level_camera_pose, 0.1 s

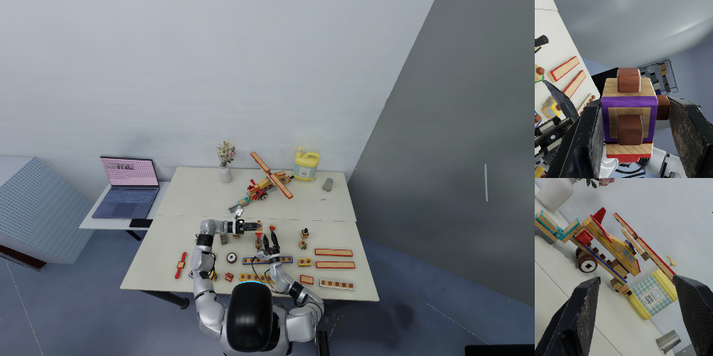R 1 931 424, -23 -21 95, 62 -79 -2, 51. L -44 811 408, 100 5 4, 6 -94 -34, 42. Camera 1066, 0 76 65, 100 1 0
R500733356477479595562421498051 L489703352600505504506406466042

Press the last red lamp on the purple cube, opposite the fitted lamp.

R501737358487488598572431501052 L489703352600505504506406466000
